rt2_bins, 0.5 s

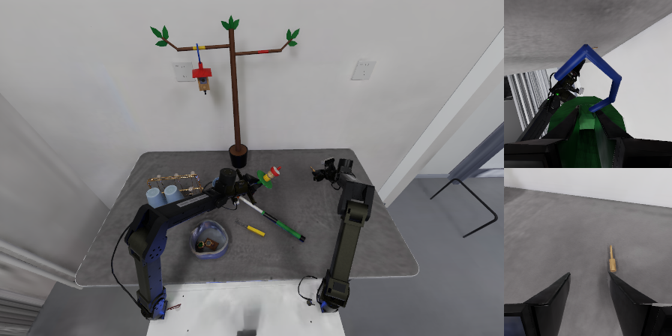R 589 -415 66, 74 36 -57, 37 -92 -10, 42. L 414 -82 205, 47 -81 -36, 88 41 24, 16. Camera -125 -22 880, 68 -3 -73, -4 -100 1

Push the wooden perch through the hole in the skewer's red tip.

0 140 115 114 119 122 124 143 128 128 128 128 128 128 255
